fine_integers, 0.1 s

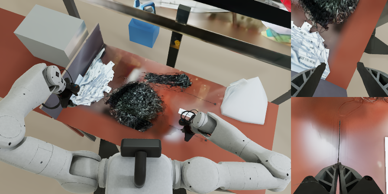R 252 -232 37, 9 24 -97, 94 -34 0, 1. L 350 337 222, 1 -17 -98, -100 -8 0, 60. Camera -26 -8 1203, 38 -1 -93, 2 -100 2
25222,-23199,3697,-24407,-17101,-3169,51,34955,33675,22232,22136,-20445,1908,6032

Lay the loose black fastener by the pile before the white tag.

25110,-23195,2693,-24410,-17094,-3127,0,34947,33668,22232,22122,-20454,1883,6048
